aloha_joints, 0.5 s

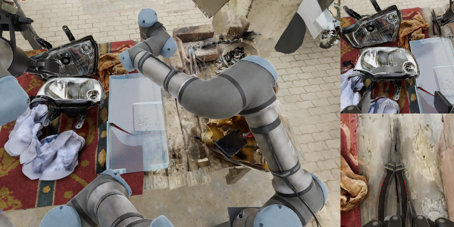R joints -52 -143 -56 -58 82 33, 788 90 59, 26 2 -97, 7 -100 0, 12. L joints -45 -54 -110 -85 70 42, 377 363 429, 49 0 -87, -2 -100 -1, 88. Camera -38 17 923, 50 -2 -87, -1 -100 2
[-0.790, -0.935, -1.915, -1.483, 1.222, 0.733, 1.00, -0.910, -2.500, -0.980, -1.021, 1.429, 0.568, 0.14]

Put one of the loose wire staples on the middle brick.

[-0.790, -0.935, -1.915, -1.483, 1.222, 0.733, 1.00, -0.909, -2.484, -0.966, -1.045, 1.428, 0.568, 0.14]
